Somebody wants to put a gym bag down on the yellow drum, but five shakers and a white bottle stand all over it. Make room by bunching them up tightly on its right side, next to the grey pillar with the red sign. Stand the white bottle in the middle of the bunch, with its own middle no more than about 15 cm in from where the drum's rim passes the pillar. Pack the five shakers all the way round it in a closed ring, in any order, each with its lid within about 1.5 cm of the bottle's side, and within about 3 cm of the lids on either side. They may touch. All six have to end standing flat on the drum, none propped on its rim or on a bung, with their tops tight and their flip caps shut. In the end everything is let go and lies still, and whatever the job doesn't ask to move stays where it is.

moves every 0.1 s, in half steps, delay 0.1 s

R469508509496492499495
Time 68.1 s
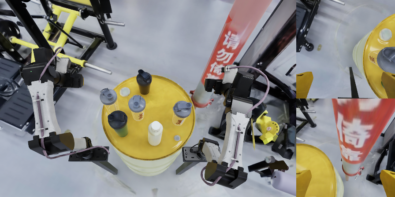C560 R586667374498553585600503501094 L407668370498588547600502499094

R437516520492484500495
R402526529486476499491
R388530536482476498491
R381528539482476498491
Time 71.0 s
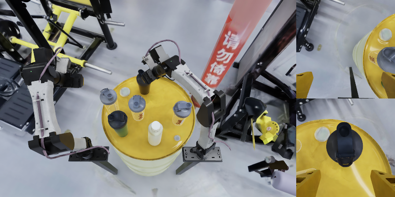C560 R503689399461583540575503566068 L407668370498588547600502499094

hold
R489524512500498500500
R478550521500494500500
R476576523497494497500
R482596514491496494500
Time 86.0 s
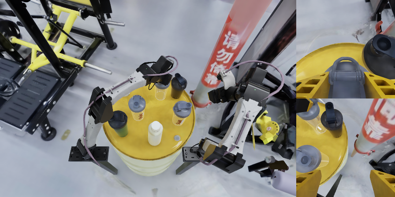C560 R580670360471577557592504540066 L524699401535575556584502445042

L499512496
L499512496
L499510496
L499510496
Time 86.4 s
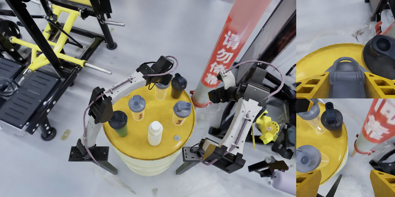C560 R580670360471577557592504540066 L524699402535575556584502445042

L499510496
L499510496
L499510496
L499508496
L499508496
L499508496
L499508496
L499508496
L499508496498500501525
L499508496498500501525
L498500501500498502513
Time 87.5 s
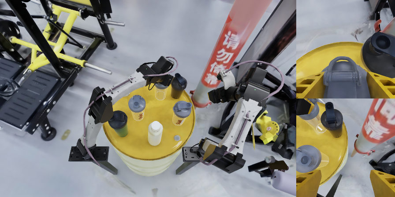C560 R580670360471577557592504540066 L524700401536576554583501444060

L497496505
L499492506
L499492506
L499452504507496496500
L498410500513496491500
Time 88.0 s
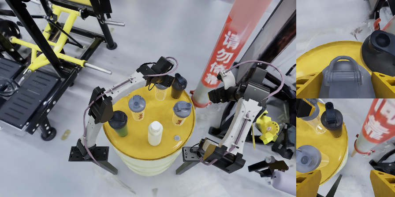C560 R580670360471577557592504540066 L524701400535577553583501444066

L495376480515502487500
L494344466519510482500
L498378423516534483500
L503408387516558483500
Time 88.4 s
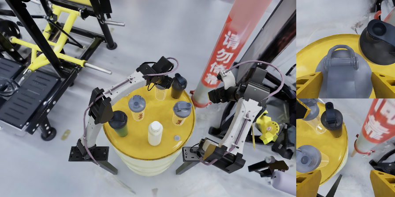C560 R580670360471577557592504540066 L522698395534580550581502442066

L517424356518582484500
L535434344518596484500
L546432340517602480500
L548424339517606473500
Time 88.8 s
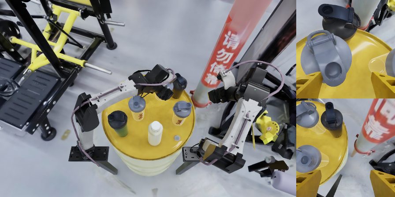C560 R580670360471577557592504540066 L524695373553578533554499416066

L541418368517590471500
L535418393515576471500
L520424437516548475500
L508428467515528479500
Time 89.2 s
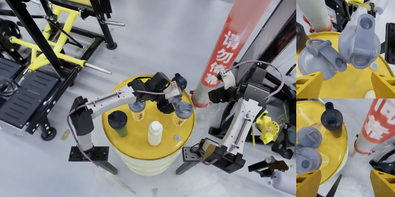C560 R580670360471577557592504540066 L531694353567574506515495401066

L501432488515514481500
L499434496515508481500
L499434498515506483500
L497434497515506483500
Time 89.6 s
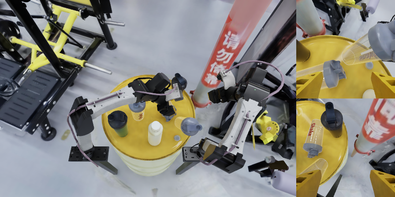C560 R580670360472577557592504540066 L531693350568573501507495400066

L498438500512504484500
L498454500509502488500
L500478502505500495500
L501496502
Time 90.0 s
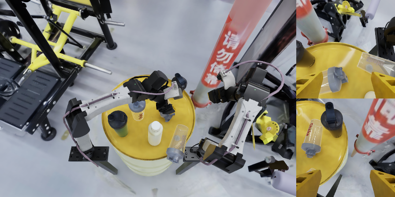C560 R580670360472577557592504540066 L531685350573568503505500400066

L501502504
L501502504
hold
hold
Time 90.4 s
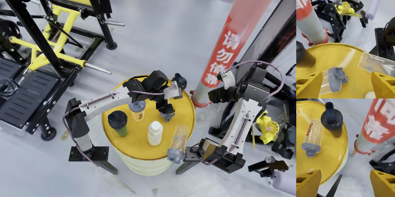C560 R580670360471577557592504540066 L531685350573568504505500400066

hold
hold
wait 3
R475504500502502500500 L476480513503502505527
R448508502502506500500 L451458523506506508527
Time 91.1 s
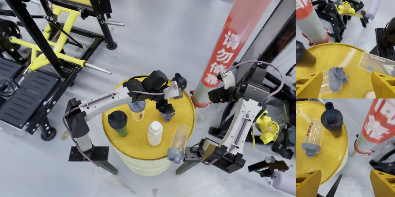C560 R580670360472577557591504540066 L531685350573568504505501400073

R426514498500512502500 L418442539514510512513
R422522491495522505500 L396434555519514513500
R430530493490528506500 L379442557525520514500
R439534497491534504500 L373446555530524512500
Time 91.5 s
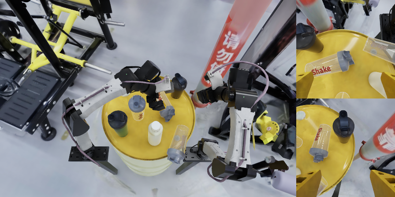C560 R565669360470574560589500545066 L516680357563577505503504400093

R442534500491538502500 L370458552532526512500
R441532504494540501500 L368468550532528514500
R435530506496544501500 L368476550534528514500
R425530512498546500500 L368480552534528514500
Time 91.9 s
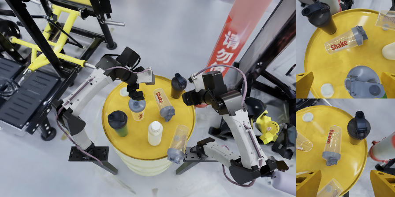C560 R549671358471576559591503541066 L492676368554583510496515401093

R407530516500548498500 L368480550534526514500
R394528521504548499500 L368482550533526516500
R385512523512550503500 L368480550533524516500
R381500522517548508500 L368480550535524517500
